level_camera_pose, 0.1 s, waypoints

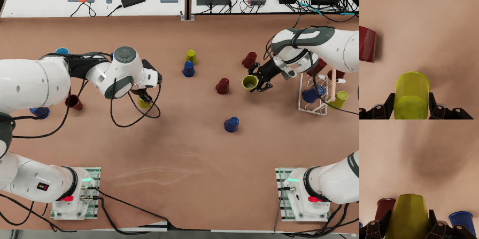R 329 965 515, -53 83 -18, 36 3 -93, 62. L -187 921 435, 0 100 5, 66 4 -75, 56. Camera 1048, -2 94 33, 100 2 0
R582741379447583482536503407062 L453730359500600505566504425056

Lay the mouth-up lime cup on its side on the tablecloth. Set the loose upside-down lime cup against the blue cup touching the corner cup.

R583737372478597495541504409022 L476730372500600500575500434016
